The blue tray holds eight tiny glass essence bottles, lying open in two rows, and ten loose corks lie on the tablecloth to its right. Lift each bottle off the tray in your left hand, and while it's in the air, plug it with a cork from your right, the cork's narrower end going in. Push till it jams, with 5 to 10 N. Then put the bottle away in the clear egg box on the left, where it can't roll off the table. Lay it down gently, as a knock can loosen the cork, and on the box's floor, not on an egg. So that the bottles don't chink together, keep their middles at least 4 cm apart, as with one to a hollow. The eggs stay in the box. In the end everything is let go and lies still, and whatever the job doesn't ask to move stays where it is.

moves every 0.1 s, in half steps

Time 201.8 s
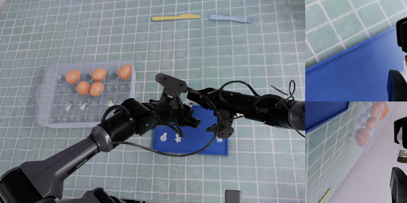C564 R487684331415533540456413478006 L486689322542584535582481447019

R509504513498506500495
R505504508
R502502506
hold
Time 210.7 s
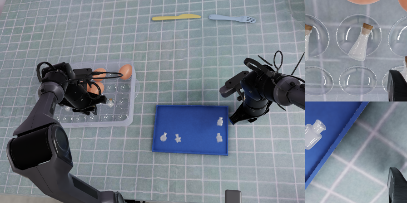C564 R529712323502600501591498541013 L408707335499600494600501497019

R517490511494658502500 L511512463486502497500
R517490511494658504500 L513512463486502497500
R517490511496658504500 L512508471488502499500
R515490511496612502500 L509502479492500499500
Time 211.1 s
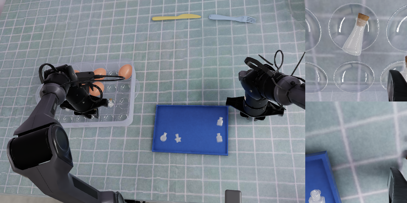C564 R529712323502600501593499463013 L409709332499600491600500496019

R515490511496564502500 L503500488494500498500
R515490511494528502500 L501498492
R515490509494518502500 L500498496
R517490511496516502500
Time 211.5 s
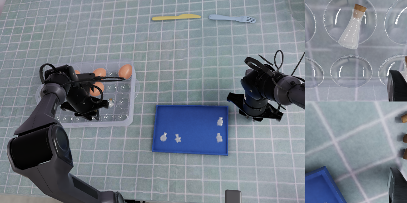C564 R529712323501600500586499450013 L410709331500599488600500496019

R517490511496514500500
R513492509496512500500
R506494504496506500500
R504498502
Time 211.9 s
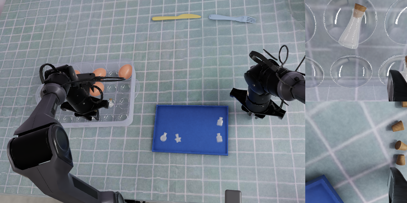C564 R531711324501600499584498445013 L410709331500599488600500496019

hold
hold
hold
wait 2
R498504498502502500500 L500498502500500502514
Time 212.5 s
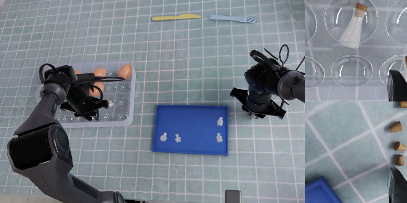C564 R531711324501600498583498444013 L409709331500599488600500497021

R496510498 L500496502500500500509
R496516498 L500496502
R496522496 L500494502
R498520496 L500484504504500502500
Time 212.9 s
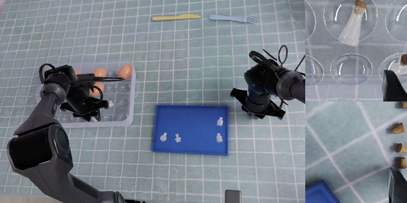C564 R531713324501600498583498444013 L409708330500599487600499497028

R498518496 L498476506508500501500
R500514496 L498464506514500501500
R500510496 L500456506516500499500
R500508494 L500454504518500499500
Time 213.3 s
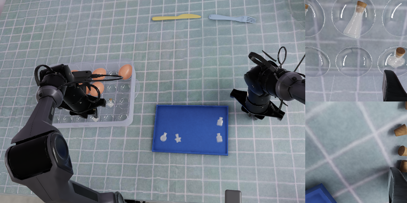C564 R531714324501600498583498444013 L409703331499600494600501496028

R498506494 L504454502516500497500
R498506494 L504454502516500497500
R498506496 L506456502516500497500
R500504496 L526456496518502499500
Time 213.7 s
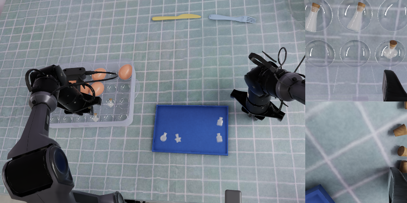C564 R531714324501600498582498443013 L409695331499600503600501496028

R498504498 L545458489516502499500
R498502498 L569476479510504497500
L582492472506504498500
L586502468502506498500
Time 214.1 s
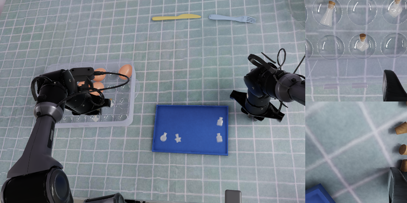C564 R531715324501600498582498443013 L420691327500600508600501493028

L559504478
L557504480502506500500
L565504477504508500500
L578504472504512500500
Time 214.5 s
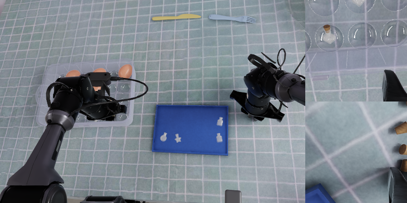C564 R531715324501600498582498443013 L431691323501600508599500488028

L555502482504508500500
L557502484506508500500
L565502481506512500500
L579504476508516499500
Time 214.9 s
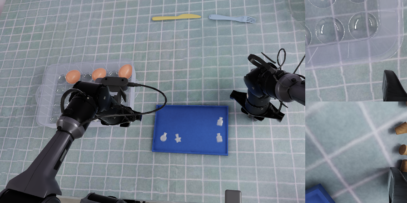C564 R531715324501600498582498443013 L441692318501600508598500481028

L557502486506510500500
L557512486506512500500
L565520485508514499500
L573528481508518497500
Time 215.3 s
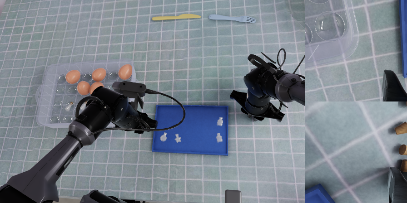C564 R531715324501600498582498443013 L451693314502599510596501473028

L563540486506516498500
L549548491502514500500
L538550493502512500500
L530544496502510500500
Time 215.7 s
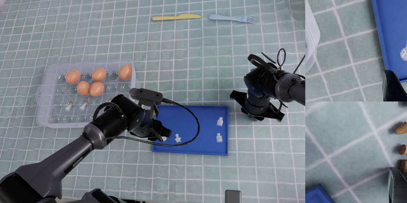C564 R531715324501600498582498443013 L459699312503599511594501465028

L524534498502506500500
L520528501502506500500
L518524501
L516524499502506498500
